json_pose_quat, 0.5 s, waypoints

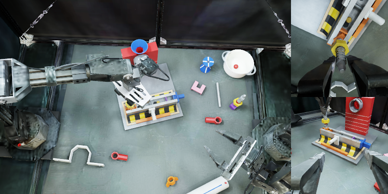R -22 -186 162, 60 80 -6, 80 -60 3, 60. L 108 96 146, 0 -1 -100, -66 -75 1, 16. Camera -180 24 943, 36 2 -93, 5 -100 0
{"right": {"position": [-0.022, -0.186, 0.162], "rotation": [0.297, -0.646, -0.335, -0.618], "gripper": 0.060}, "left": {"position": [0.108, 0.096, 0.146], "rotation": [0.004, 0.936, -0.351, -0.001], "gripper": 0.016}}

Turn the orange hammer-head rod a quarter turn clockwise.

{"right": {"position": [-0.022, -0.185, 0.162], "rotation": [0.297, -0.646, -0.336, -0.617]}, "left": {"position": [0.107, 0.094, 0.145], "rotation": [0.001, 0.721, -0.693, 0.003], "gripper": 0.000}}
